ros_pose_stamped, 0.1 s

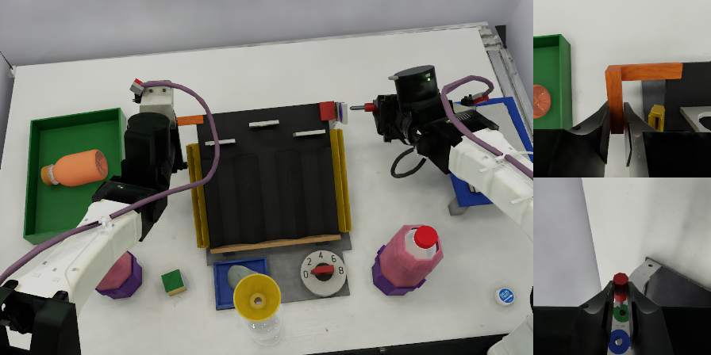R 478 -204 154, 70 -13 -70, -71 2 -71, 16. L 459 198 138, 86 -1 -50, -3 -100 -3, 15. Camera 5 46 888, 43 -3 -90, -10 -99 -2
right_pose: {position: {x: 0.4779, y: -0.2040, z: 0.1541}, orientation: {x: -0.626, y: 0.677, z: -0.310, w: 0.230}}
right_gripper: {position: 0.0161}
left_pose: {position: {x: 0.4587, y: 0.1976, z: 0.1377}, orientation: {x: -0.867, y: 0.020, z: -0.498, w: 0.009}}
left_gripper: {position: 0.0153}

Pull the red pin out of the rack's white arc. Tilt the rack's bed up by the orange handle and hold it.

right_pose: {position: {x: 0.4780, y: -0.2040, z: 0.1542}, orientation: {x: -0.626, y: 0.677, z: -0.310, w: 0.230}}
right_gripper: {position: 0.0000}
left_pose: {position: {x: 0.4644, y: 0.1949, z: 0.1470}, orientation: {x: -0.859, y: 0.014, z: -0.512, w: -0.002}}
left_gripper: {position: 0.0000}
